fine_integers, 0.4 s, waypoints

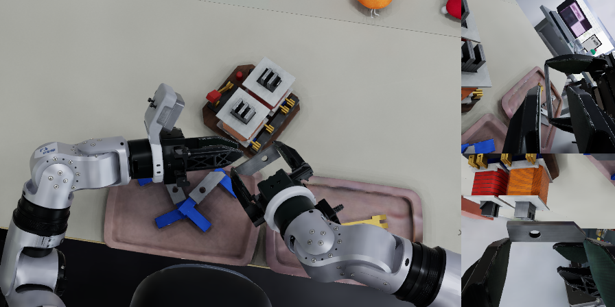R 277 -24 133, 68 47 -57, -64 76 -13, 60. L 283 9 143, 28 -94 -18, -55 -31 77, 21. Camera 84 -18 916, 24 3 -97, 14 -99 0
27684,-2440,13343,-8168,20258,2591,5952,28322,870,14289,17716,-3414,6920,2115

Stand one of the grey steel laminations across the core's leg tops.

27952,-1533,13996,-8416,19630,2717,1876,28387,1031,14229,17803,-3416,6931,2037
